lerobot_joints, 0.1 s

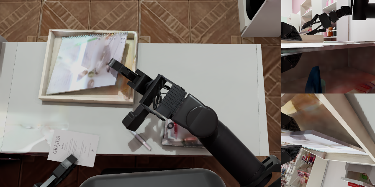R joints -12 -18 42 -100 84 -12 27, 455 109 63, 61 67 -42, 10 47 88, 26. L joints 49 18 22 -96 -106 -45 58, 155 238 2, 76 -64 -9, -7 6 -100, 26. Camera 148 -2 860, 26 3 -97, 2 -100 -3
{"right_j1.pos": -12.4, "right_j2.pos": -18.4, "right_j3.pos": 41.8, "right_j4.pos": -100.3, "right_j5.pos": 83.9, "right_j6.pos": -12.2, "right_j7.pos": 26.7, "right_grip.pos": 25, "left_j1.pos": 48.8, "left_j2.pos": 18.4, "left_j3.pos": 22.4, "left_j4.pos": -95.5, "left_j5.pos": -106.4, "left_j6.pos": -45.4, "left_j7.pos": 57.9, "left_grip.pos": 25}

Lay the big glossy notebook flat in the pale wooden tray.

{"right_j1.pos": -16.1, "right_j2.pos": -18.6, "right_j3.pos": 44.5, "right_j4.pos": -102.8, "right_j5.pos": 84.7, "right_j6.pos": -12.5, "right_j7.pos": 38.7, "right_grip.pos": 31, "left_j1.pos": 48.8, "left_j2.pos": 18.4, "left_j3.pos": 22.4, "left_j4.pos": -95.5, "left_j5.pos": -106.4, "left_j6.pos": -45.4, "left_j7.pos": 57.9, "left_grip.pos": 24}
